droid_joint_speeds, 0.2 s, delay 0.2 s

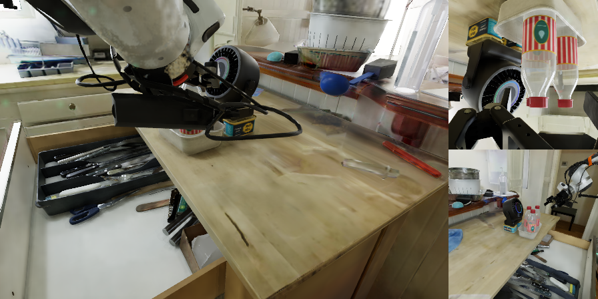R joints -13 -1 -34 -128 65 109 -122, 497 -235 185, 65 58 -49, -67 74 0, 80. Camera 192 -631 312, 65 59 -47, 69 -72 4

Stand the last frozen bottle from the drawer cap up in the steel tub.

[0.01, -0.01, -0.02, 0.00, -0.02, -0.03, 0.03, 0.08]
